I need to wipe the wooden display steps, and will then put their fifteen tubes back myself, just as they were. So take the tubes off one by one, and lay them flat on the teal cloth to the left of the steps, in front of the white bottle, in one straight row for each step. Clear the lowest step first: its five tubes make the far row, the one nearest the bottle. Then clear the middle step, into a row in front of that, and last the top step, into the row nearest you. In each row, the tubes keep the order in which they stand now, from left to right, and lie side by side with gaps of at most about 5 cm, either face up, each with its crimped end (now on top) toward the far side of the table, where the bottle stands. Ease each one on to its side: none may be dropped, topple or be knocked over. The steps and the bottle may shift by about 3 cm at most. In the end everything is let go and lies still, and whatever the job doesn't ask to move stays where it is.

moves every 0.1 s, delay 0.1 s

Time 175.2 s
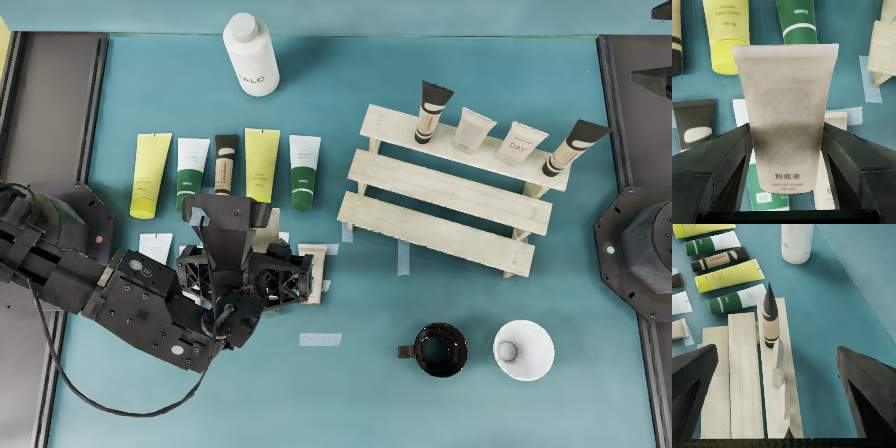C574 R564595314421550535541501591063 L474661286512577562599493490033

L475518480491498504490
L471520478489498504490
L467522473486498505490
L475519480491499505490
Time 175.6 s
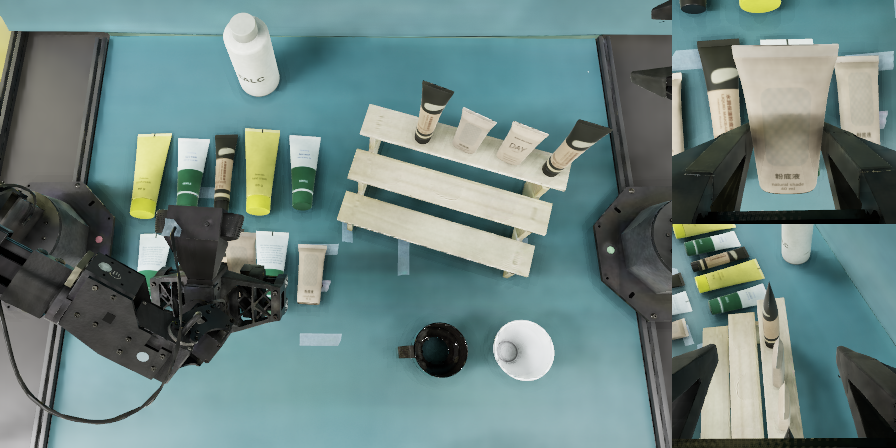C574 R564595314421550535541501591063 L466664278510585551599493492033

L474519481491498505490
L471521479489498505490
L467523474486498505490
L474519481491499504490
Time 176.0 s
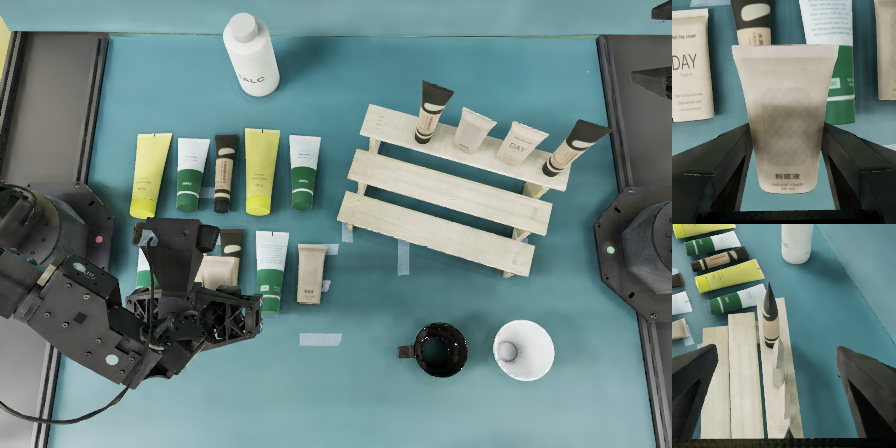C574 R564595314421550535541501591063 L458668270509592538600493493033

L473520481491498504490
L470522478489498505490
L466524474487498505490
L474520482491498505490
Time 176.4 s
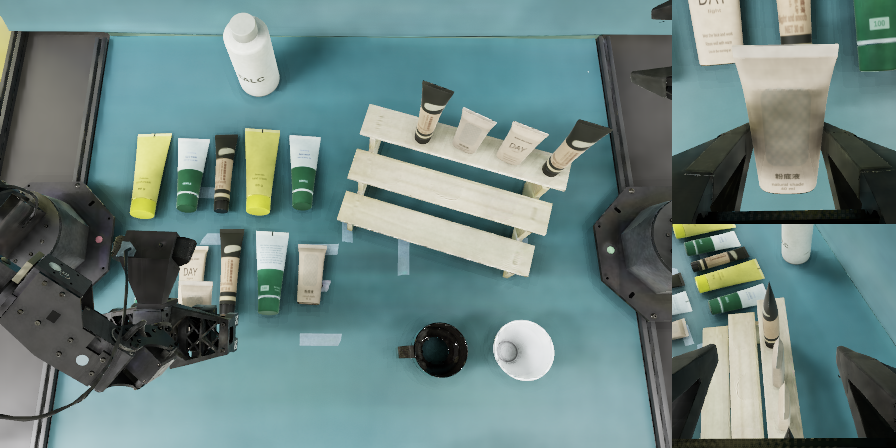C574 R564595314421550535541501591063 L450672262508597524600493495033

L474521483491498505490
L470523480489497506490
L466526475487497506490
L474521483492498505490
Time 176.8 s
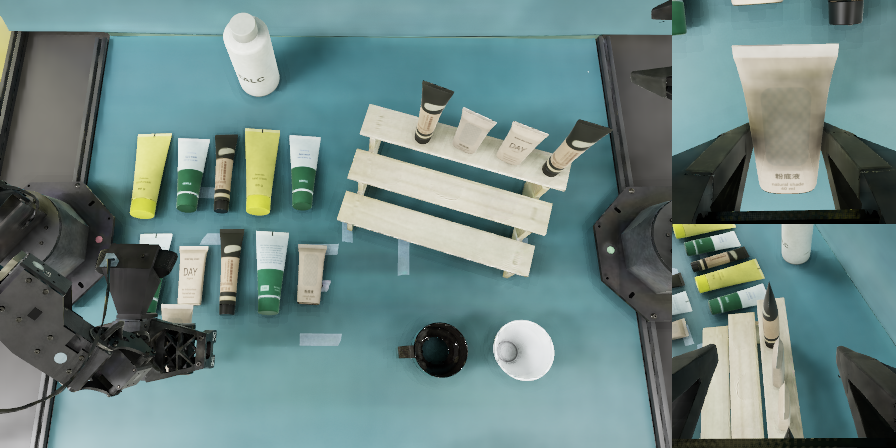C574 R564595314421550535541501591063 L442676254506599510600494496033

L474523484492498505490
L471526482490497505490
L469527480489497505490
L474523484491498505490
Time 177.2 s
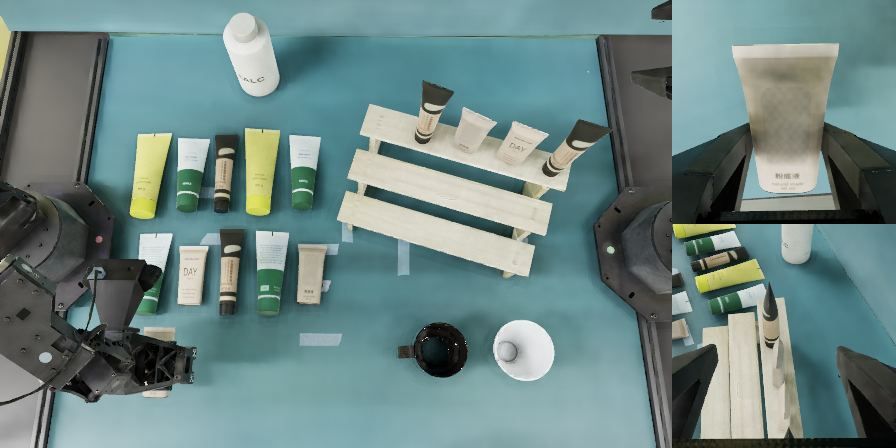C574 R564595314421550535541501591063 L434682246505600494600495498033

L480524490494498505490
L484525495497498505490
L486526498499498505490
L487525500500498505490
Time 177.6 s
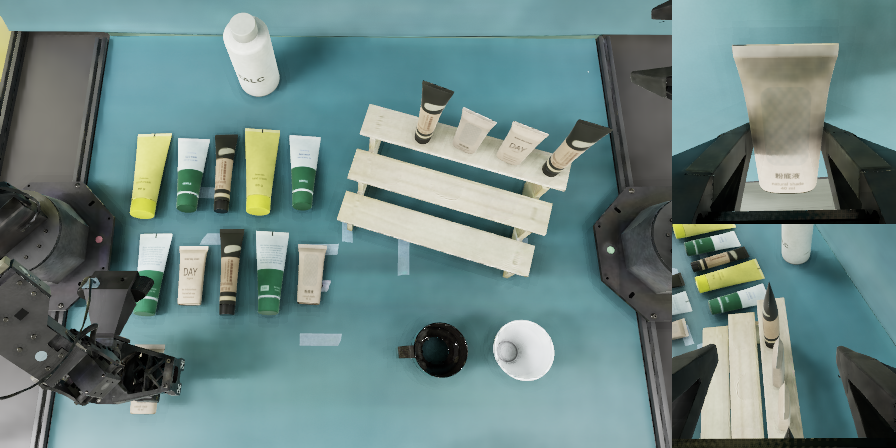C574 R564595314421550535541501591063 L430686242504599486600496499033

L487522501500498505490
L488521502500499505490
L488521503501499505490
L488520503501498505490
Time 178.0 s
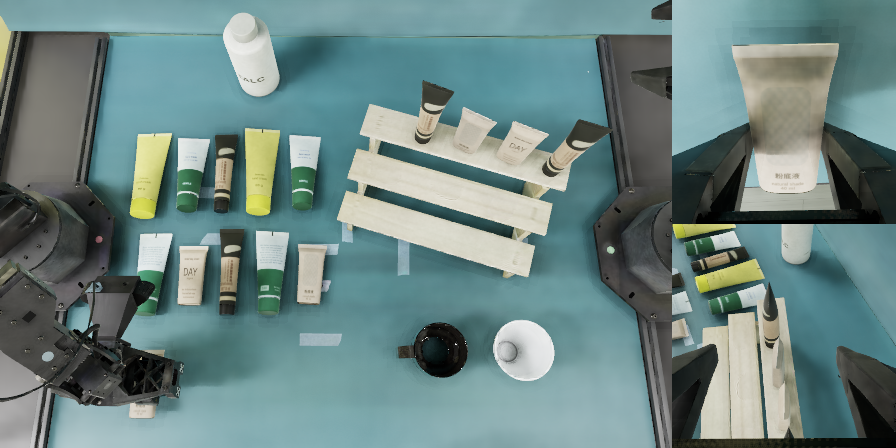C574 R564595314421550535541501591063 L429689240504598483600496499033

L488520502501498504490
L489518504502499504490
L489515505502499505490
L491513506503499505490
